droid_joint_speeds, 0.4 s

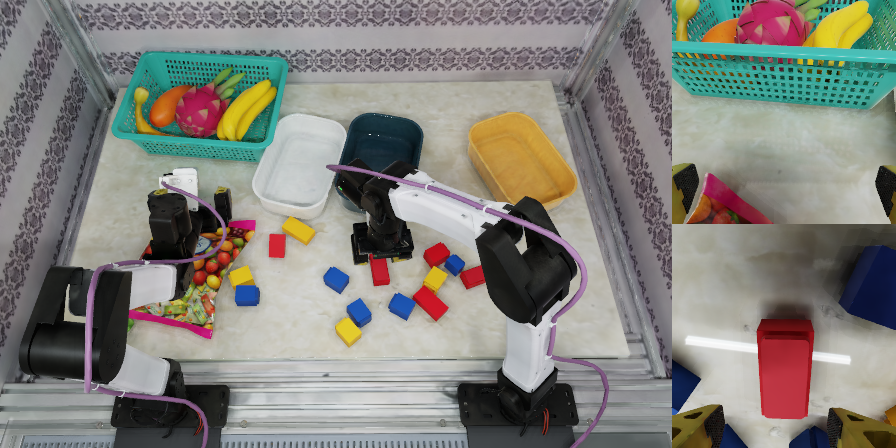R joints 41 110 80 -61 -2 34, 263 -72 59, -2 2 -100, 11 -99 -2, 51. L joints -6 84 23 40 -8 -1, 386 290 108, 93 5 -36, 4 -100 -4, 93. Camera -167 2 953, 49 1 -87, 0 -100 -1

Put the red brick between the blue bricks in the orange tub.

[-0.01, 0.01, 0.01, 0.00, -0.02, -0.01, 0.44, 0.00, 0.00, 0.00, 0.00, 0.00, 0.00, 0.00]
